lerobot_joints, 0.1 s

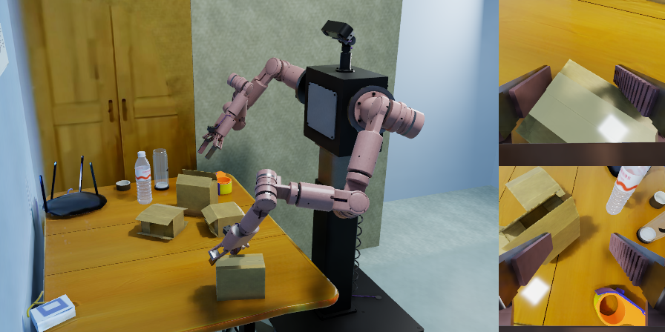R joints -65 67 87 -144 28 122 35, 419 -294 221, 62 7 -78, 14 -99 2, 66. L joints -116 -69 96 -78 -62 78 56, 537 335 100, 20 -59 -79, -95 -31 -1, 72. Camera 936 1676 911, -32 -88 -34, -94 34 0
{"right_j1.pos": -65.4, "right_j2.pos": 67.1, "right_j3.pos": 87.0, "right_j4.pos": -143.8, "right_j5.pos": 28.0, "right_j6.pos": 121.7, "right_j7.pos": 34.7, "right_grip.pos": 81, "left_j1.pos": -115.7, "left_j2.pos": -69.3, "left_j3.pos": 95.8, "left_j4.pos": -78.3, "left_j5.pos": -61.5, "left_j6.pos": 77.7, "left_j7.pos": 55.7, "left_grip.pos": 88}

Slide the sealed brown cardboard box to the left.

{"right_j1.pos": -56.3, "right_j2.pos": 84.2, "right_j3.pos": 66.3, "right_j4.pos": -134.7, "right_j5.pos": -2.6, "right_j6.pos": 130.3, "right_j7.pos": 43.3, "right_grip.pos": 80, "left_j1.pos": -114.2, "left_j2.pos": -67.4, "left_j3.pos": 94.2, "left_j4.pos": -78.8, "left_j5.pos": -63.8, "left_j6.pos": 79.2, "left_j7.pos": 58.7, "left_grip.pos": 90}
